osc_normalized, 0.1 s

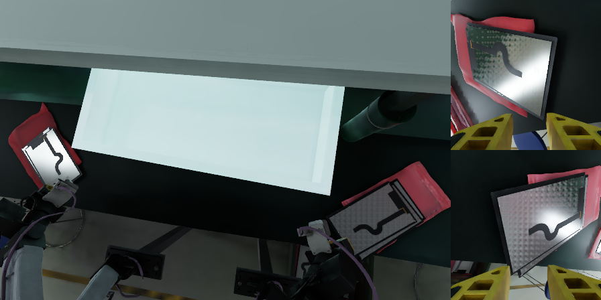R 188 -397 117, 40 -49 -77, 40 -66 63, 28. L 214 486 116, 45 44 -78, -49 -61 -62, 26. Camera 331 -149 840, 11 13 -99, 12 -99 -12

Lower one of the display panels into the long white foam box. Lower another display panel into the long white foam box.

[-0.008, -0.007, -0.018, -0.018, 0.007, 0.011, 0.47, -0.004, 0.019, -0.020, 0.014, 0.004, -0.012, 0.53]
